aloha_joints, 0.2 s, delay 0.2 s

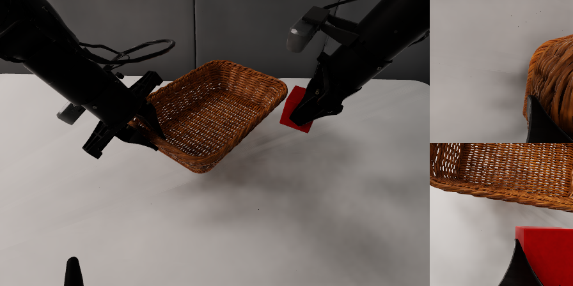R joints 15 98 -67 20 48 -56, 343 -131 167, 20 37 -91, 87 -50 -1, 41. L joints -17 101 -58 -40 37 -34, 329 101 110, 15 -49 -86, 70 -56 44, 15. Camera 21 24 398, 72 -5 -69, -2 -100 5
[-0.289, 1.756, -1.008, -0.695, 0.645, -0.587, 0.15, 0.262, 1.708, -1.161, 0.353, 0.838, -0.982, 0.41]

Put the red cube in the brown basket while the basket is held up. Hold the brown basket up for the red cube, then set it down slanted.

[-0.479, 1.703, -0.907, -0.619, 0.425, -0.969, 0.00, 0.390, 1.771, -1.372, 0.225, 0.923, -0.638, 0.00]
